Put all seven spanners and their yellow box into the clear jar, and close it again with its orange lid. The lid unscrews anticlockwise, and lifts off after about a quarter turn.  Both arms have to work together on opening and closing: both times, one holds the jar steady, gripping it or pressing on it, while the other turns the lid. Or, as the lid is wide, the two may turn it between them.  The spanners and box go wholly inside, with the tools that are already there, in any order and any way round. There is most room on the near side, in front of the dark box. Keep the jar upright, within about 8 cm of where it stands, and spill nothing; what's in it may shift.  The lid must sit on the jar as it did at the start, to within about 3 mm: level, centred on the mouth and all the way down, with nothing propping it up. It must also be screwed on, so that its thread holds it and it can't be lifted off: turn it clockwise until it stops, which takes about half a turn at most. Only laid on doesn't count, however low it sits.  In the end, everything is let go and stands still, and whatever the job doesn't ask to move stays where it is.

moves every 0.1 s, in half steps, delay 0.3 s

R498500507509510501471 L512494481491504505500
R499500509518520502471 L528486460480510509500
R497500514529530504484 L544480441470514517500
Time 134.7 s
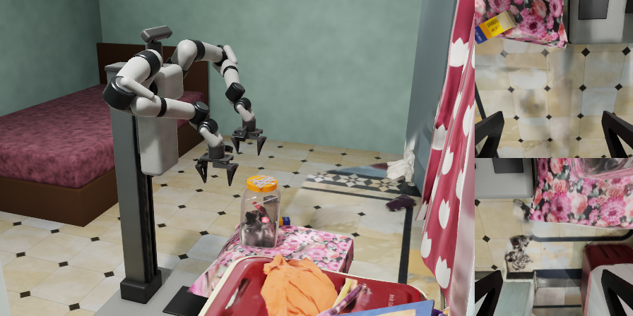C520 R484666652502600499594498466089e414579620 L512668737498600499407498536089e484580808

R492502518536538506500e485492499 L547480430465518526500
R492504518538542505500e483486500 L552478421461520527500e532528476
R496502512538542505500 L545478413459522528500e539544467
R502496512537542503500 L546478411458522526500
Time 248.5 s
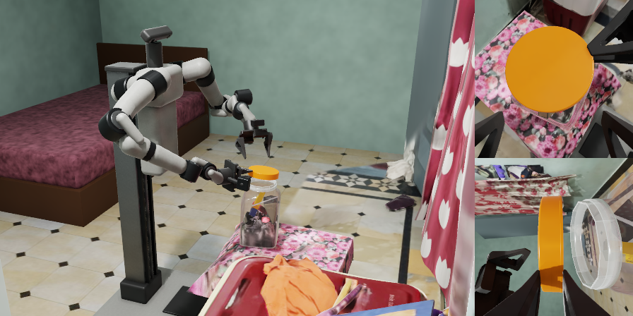C520 R514665670581515558488599491019e409603619 L519656692517574435403500474088e482632795

R487514498 L508536504506498500500
R483512494 L510538503506498500500
R479514490 L506540500506498500500
R479516490 L506538500506498500500
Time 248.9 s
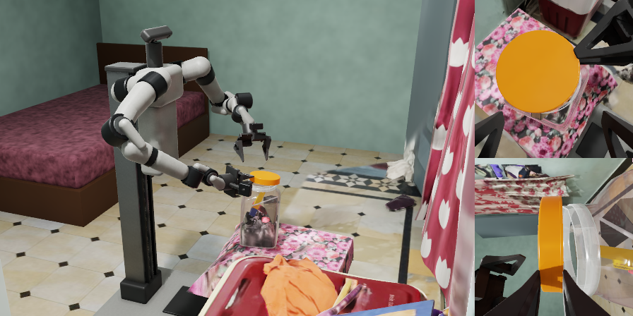C520 R515669671580514558489599491019e410607620 L518660691515575435403498475088e483629797

R482520492500498500490 L502538495e507492495
R486524492501500497490e491518503 L504536494503500501500e509490495
R491526493503502497490 L508534497
R491530493505502496490 L509528495
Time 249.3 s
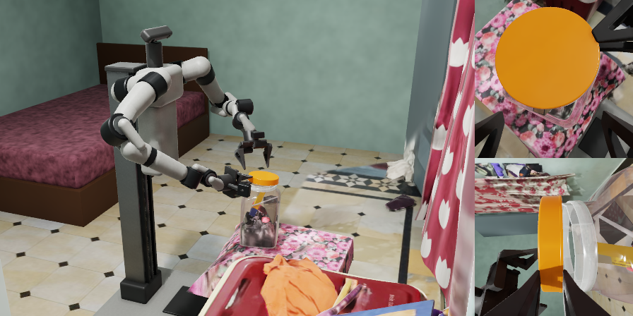C520 R513669670580513559489599492019e409608620 L519668692515578439403499474088e483629796

R493530494505500492490 L504524492
R496530495505500492490 L501514491
R497526499507500491490 L500512494
R499516498504500494490 L499508496
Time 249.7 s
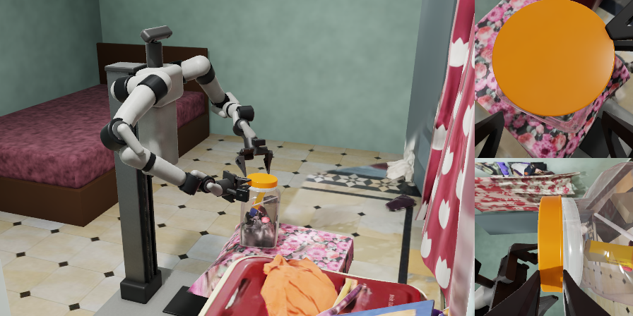C520 R513673670580508560494600495019e409612621 L520674691516579440404499473088e484629795

R499510496 L499506498e508494497
R497504497 Le508492497
R497504497
R497504497
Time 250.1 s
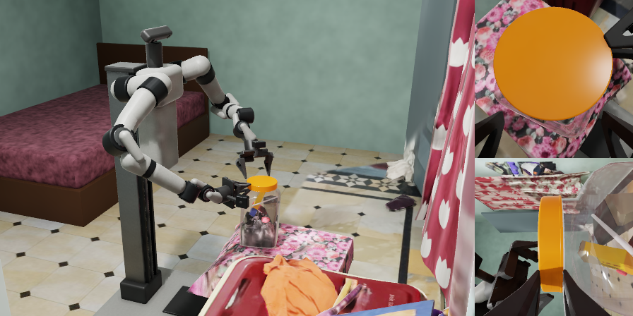C520 R512676670580501560499600499020e409616622 L520676690516578440404499473088e484629794

R497504497
R497504497
R497504499
R499504498
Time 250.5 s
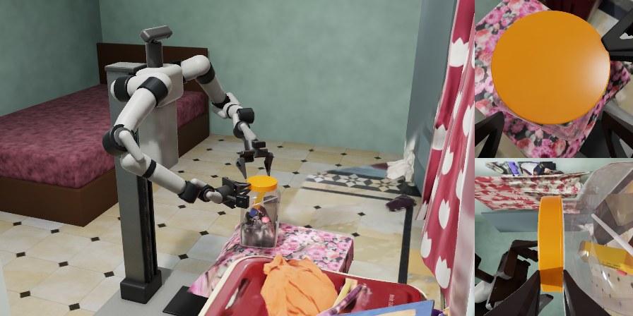C520 R512676670580501560499600499020e409616622 L520675689516578439404499474088e484629794

hold
hold
hold
hold
L503504490502498499500
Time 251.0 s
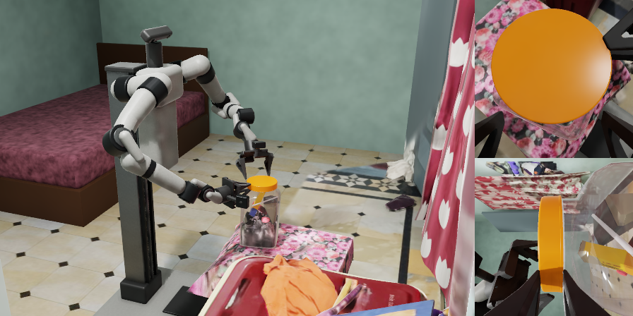C520 R512676670580501560500600499020e409617622 L520676689516578440404499474088e485629794

L504508482
L505504479
L508500486
L505496490501500497485
L502498495501500497485
L501496496499500498487
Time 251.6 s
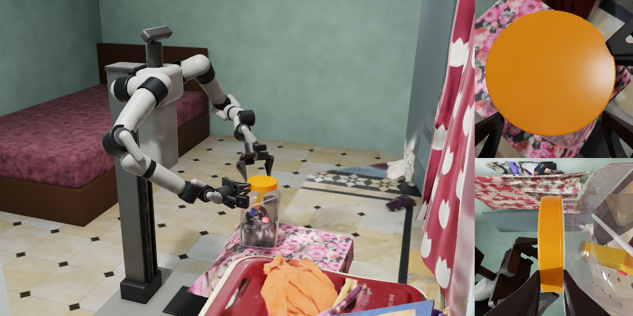C520 R512676670580501560500600499020e409617622 L520677687516579440404498473088e485630792

L501498496499500498487
R500502500500500500522 L501498496499500498487
R499502498500500500522 L501498497
R497504499499500503517
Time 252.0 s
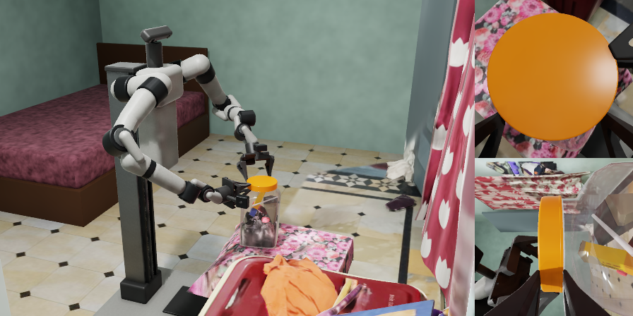C520 R512676670580501560500600499020e409617622 L521677687516579441404499473087e485630791

R497512499498502505506
R496514499498502505505
R496514499496502506505
R496514499496502506505
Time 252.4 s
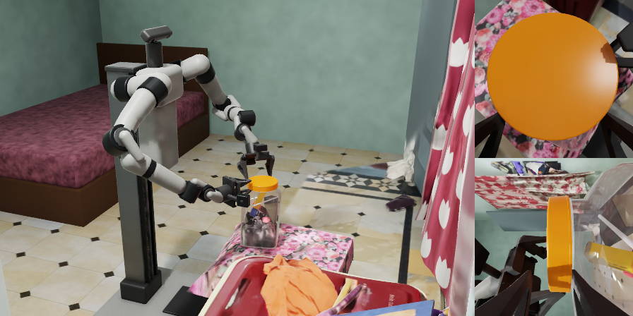C520 R513674670580498560502600500035e409616622 L521677687517579441404500472087e485630791

R493518494496500506512
R491520488496500508512
R493528488496502508510
R494538489496502508506
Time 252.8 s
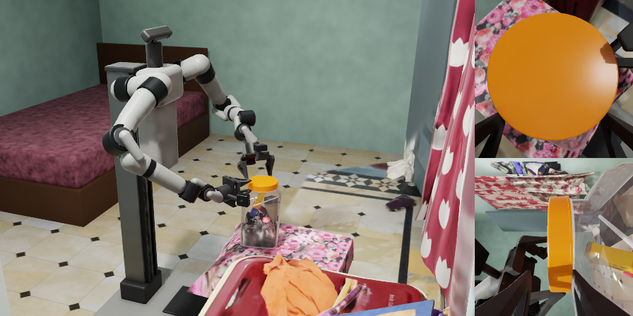C520 R513674670580498560502600500037e409616622 L521677687517579441404500472087e485630791

R494538489495502508506 L503500503500508500490
R494536489493504509506 L507500506500516500490
R491536488493504509506 L508498504501530502490
R491536488493504509506 L510500505503536501490
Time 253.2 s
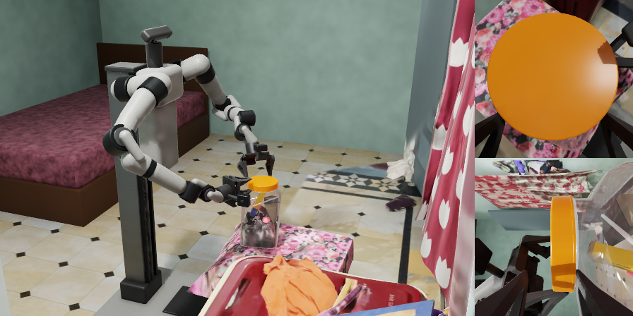C520 R513673670579497561502600502042e410616622 L521677687517579441404500473087e486629791

R492536490493504509506e491514503 L512498504500540500490
R491536488493504509506e491514503 L515498505500540500490
R490538491493504509506 L513498502500540500488
R492536490491504510506 L513498500500540500489
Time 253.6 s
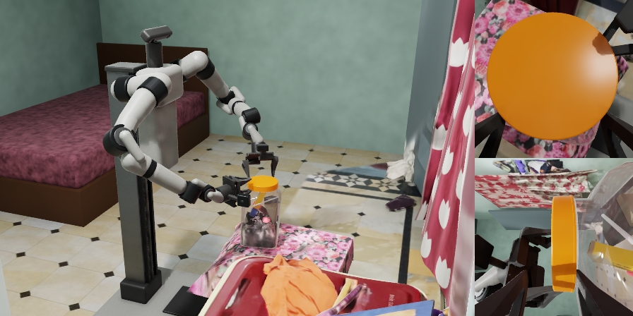C520 R513673670579497561503600502042e410617622 L523678687504579439400500493086e490621792

R492536490491504510506 L512498498500540500489
R492536490491504510506 L511496494500540500490
R492536490491504510506 L508496493500540500490
R492536490491502512506 L507494491500542500490
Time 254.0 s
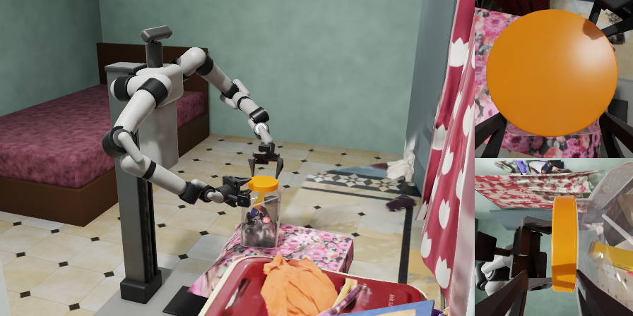C520 R513673670579496561503600502042e409618622 L526678688486579440402499521084e494614791

R492536490493502511506 L507496491500542500490
R492536490493502509506 L505496490500542500490
R492536490493504509506 L503492484498542501500
R491536488491504510506 L501492480496542501500
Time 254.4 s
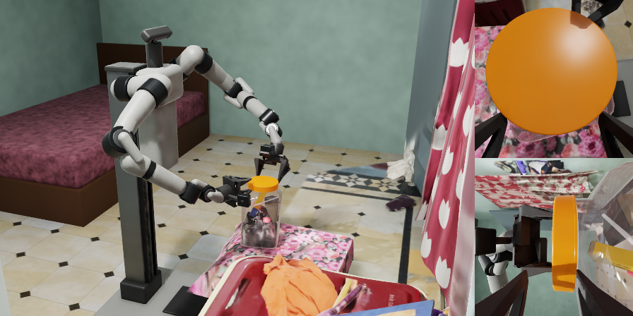C520 R513673670579496561503600502042e409618623 L530678687471580447412500547078e497612786

R491536488491504510506 L500492477496542501500
R490536491493504509506 L498492477498542501500
R490536491493504509506 L495492474498544501500
R490536491493502509506 L495492474497544503500
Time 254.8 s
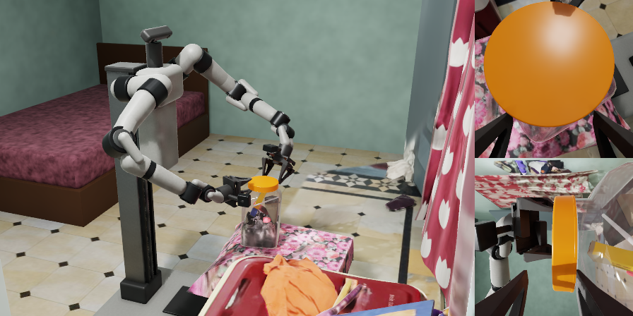C520 R513673670579496561503600502042e409618623 L533678687458580457428499570072e500613778

R491516503 L494492477497534503500
R495500515 L491492482499526503500e509478443
R496500512 L489494487498518501500e508476465
R496500512e492508503 L485494493499510503500
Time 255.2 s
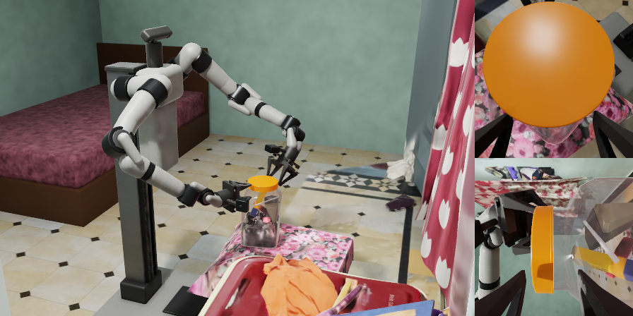C520 R513678666581502558499600498046e408618623 L534678684447580470449499586072e503614766

R494500513e492508503 L487496494499506503500
R493502515 L487496494
R495500515 L488496496
R495500515 L488496496
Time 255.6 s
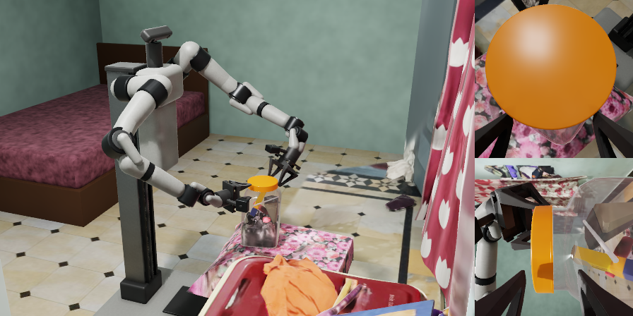C520 R513678666581502559499600498046e408619623 L534678683446580474456499590072e504611760

R494500513 L488496496
R494500513 L488496496
R495500515 L488496496
R497500514 L488494496
R495500515 L488496496
R495500515 L488494496
R495500515 L488496496
R494500513 L490494495499502498517
R495500515 L492492495501500496517
R495500515 L491492493501500496510
R496500512 L494496496e504476499
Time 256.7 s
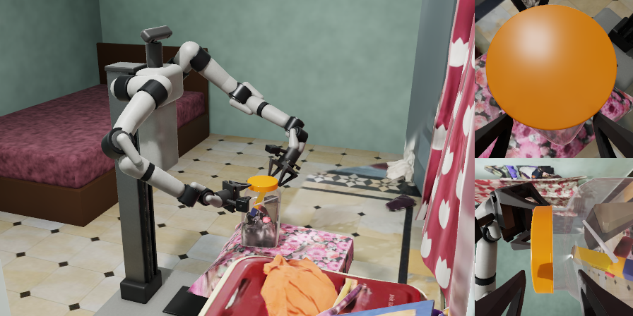C520 R513678666581502559499600498047e408619623 L534678683446580474456499590076e504611760

R495502510 L495498498e504474494
R496500512 L497496497
R496500512 L499494496498502501484
R495502510 L496496495498502501484
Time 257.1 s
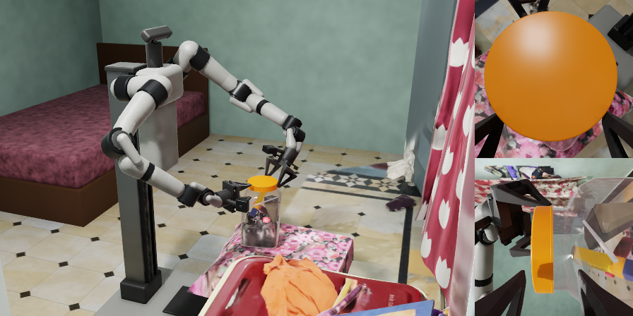C520 R513678666581502558499600497047e408619623 L533677682447581475456499590089e504609761

R495500510 L493494494496502501489
R496500512 L490494491496502501495e501490496
R496500512 L490494491e501490496
R496500512 L490494491
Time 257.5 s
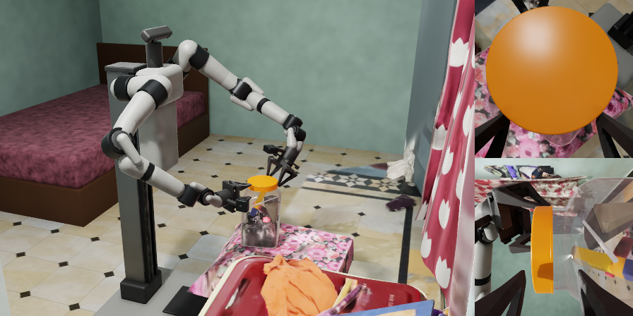C520 R513678666581502559499600497047e408619623 L534677683448582475455499589078e504607760

R496500512 L490494491496504501506
R496500512 L490494491
R495500510 L490494491
R495500510 L490494491
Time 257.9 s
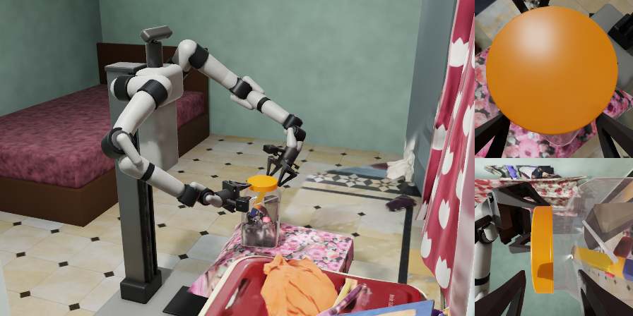C520 R513678666581502559499600497047e408619623 L534677683448582475455499589078e505606760

R498500511 L490494491
R496500512 L490494491
R498500511 L490494491
R496500512 L490494491
R496500512 L490494491
R498500511 L490494491
R497500510 L490496491
R496500512 L490494491496506501500
R496500512 L491494488498510501500
R496500512 L493494488499516503500
R496500512 L493494486498520501500
R498500511 L489498487498518501500e499490458
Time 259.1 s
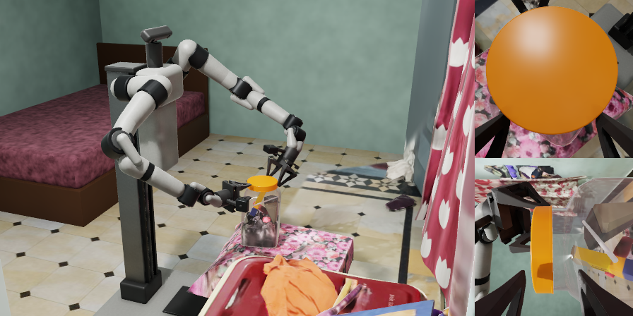C520 R513678666581502559499600497047e408619623 L534677683448582475456499590078e505606759

R498500511 L489496487498514501500e498484460
R498500511 L489496487498510501500
R497500510 L488496490497506503500
R498500511 L488496490
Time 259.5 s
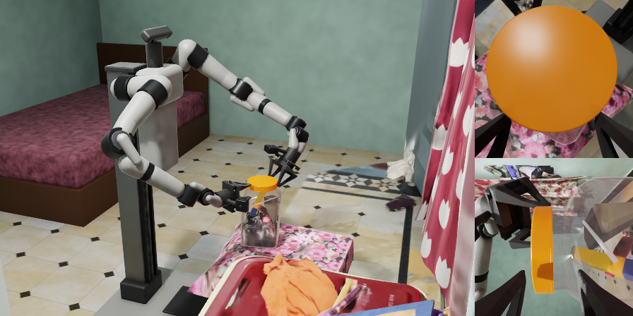C520 R513678666581502559499600497047e408619623 L534677682446582480464499593076e505605753

R497500510 L488496490
R497500510 L488496490
R498500511 L488496490
R497500510 L488496490
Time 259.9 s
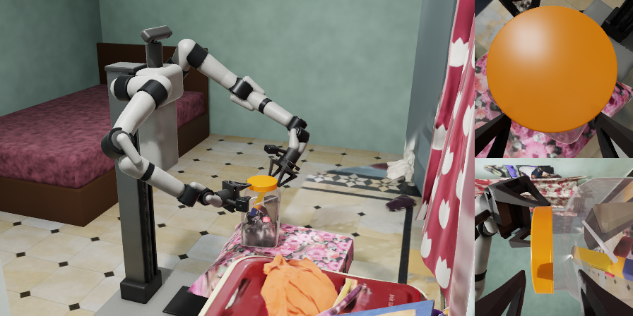C520 R513678666581502559499600497047e408619623 L534677682445581481466499594076e505604751

R498500511 L488496490
R497500510 L488496490
R498500511 L488496490
R498500511 L488496490
R497500510 L488496490
R498500511 L488496490
R498500511 L496496495498504501514
R497500510 L503496501498504501514
R498500511 L510494509498496501509
R496500512 L518492515500484500500
R497500510 L516494522499468503500e505472547
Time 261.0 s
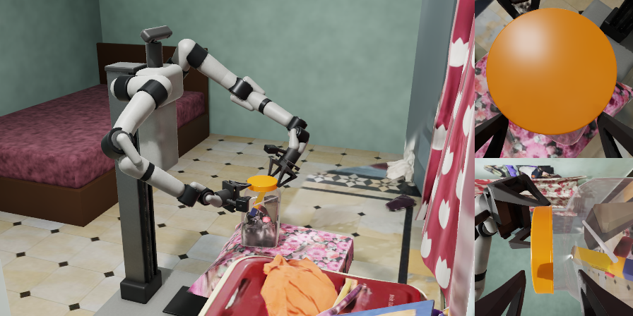C520 R513678666581502559499600497047e408619623 L534677681444581481467499594084e505604751

R497500510 L515498531498458505500e503468567
R497500510 L512496534496452506500
R497500510 L506498534496448506500
R497500510 L497502533497448503500
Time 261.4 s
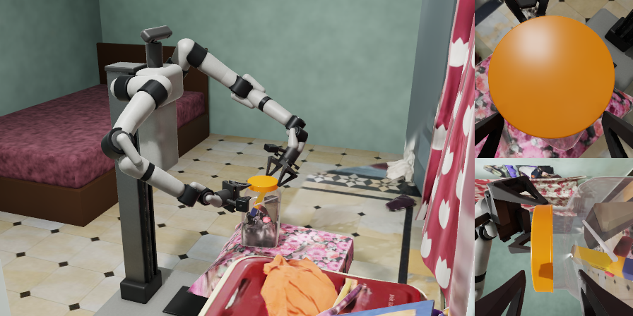C520 R513678666581502559499600497047e408619623 L533676682444579473456500590089e505602756

R497500510 L496498529495448504500
R495500510 L493498522497456503500
R495500510 L492500514498466501500
R497500510 L497502503499478498500
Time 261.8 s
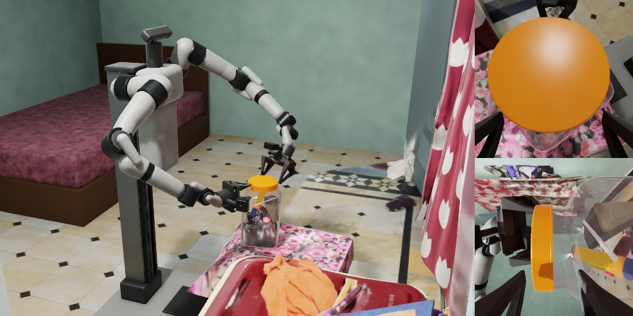C520 R513678666581502559499600497047e408619623 L531676686453574452428500570089e504597771

R496500508 L499502496499488498500
R496502508
R496500508
R497500510
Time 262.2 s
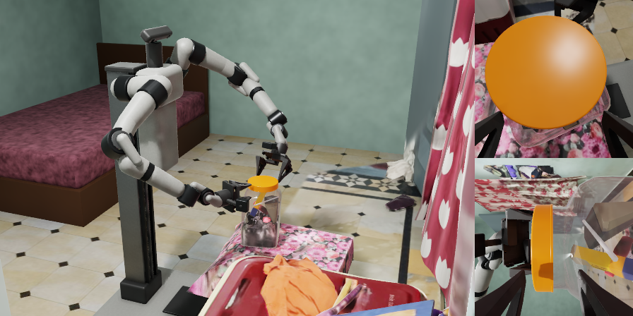C520 R513678666581502559499600497047e408619623 L529677688463573443416500554089e502594779

R496500508
R496502508
R496500508
R496500508
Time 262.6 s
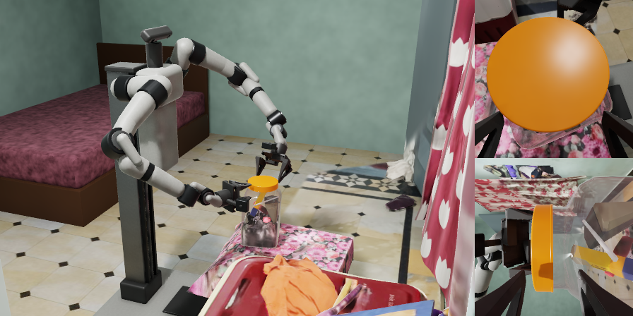C520 R513678666581502559499600497047e408619623 L529677687464573442415500553089e502594779

R496500508
R496502508
R496502508
R496500508
R496500508
R496502508
R496504508 L503500497
R496506508 L506500493
R497506510 L503500490
R497504510 L498500488
R495504510 L498500488
R497504510 L498498488
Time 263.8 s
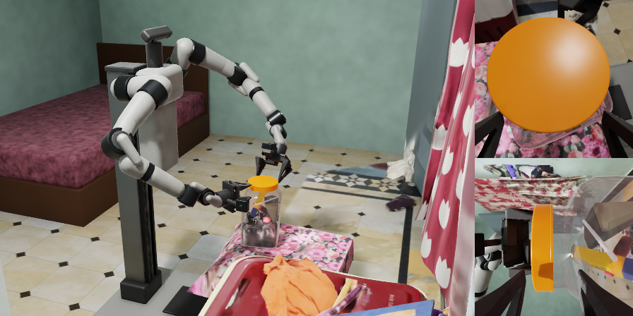C520 R513679667581502559499600497047e408619623 L529677687464573442415500552089e502594779

R497504510 L498498490498500501484
R497504510 L499498492498502501484
R497504510 L497496492498502501488
R497504510 L498498494498502501488
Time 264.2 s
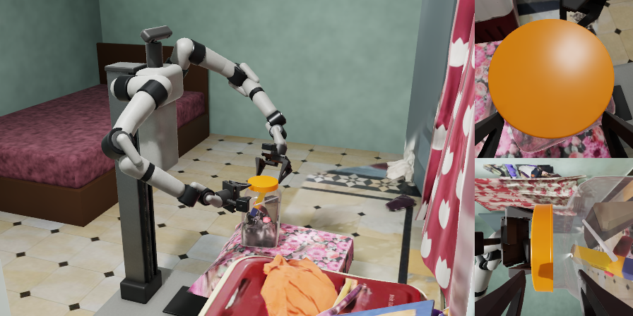C520 R513679667581502559499600497047e408619623 L529677686465573442414500552088e502595778

R495504510 L498498494498502501488
R497504510 L499498496
R497504510 L499498496
R495504510 L499498496
R497504510
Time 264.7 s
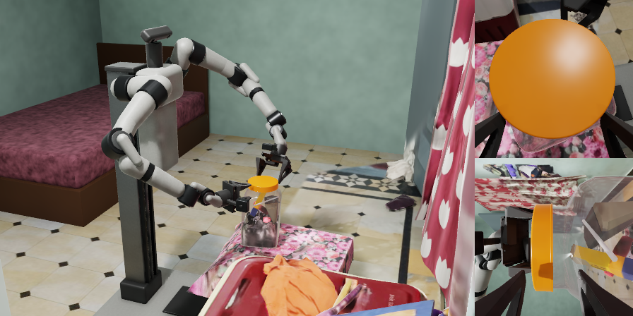C520 R513679666581502559499600497047e408619623 L529677686465574442414500552086e502595778

R495504510
R497504510
R497504510
R497504510
R495504510
R497504510
R497504510
R495504510
R495504510 L499498498500504500490
R497504510 L501498496500508500490
R495504510 L502498495500514500490
R495504510 L502500495500518500490
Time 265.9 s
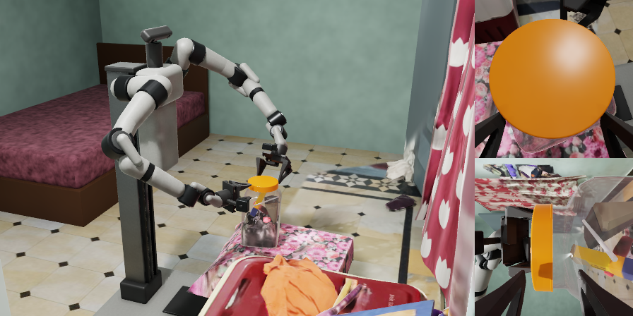C520 R513679666581502559499600497047e408619623 L529677686464573442415499552086e502595778

R495504510 L502500495500516500490
R497504510 L501500496500512500490
R495504510
R495504510
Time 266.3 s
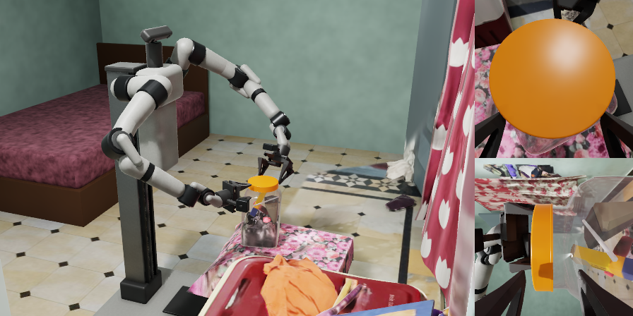C520 R513679666581502559499600497047e408619623 L530677685459574446420500560086e503596775

R497504510
R495504510
R495504510
R495504510
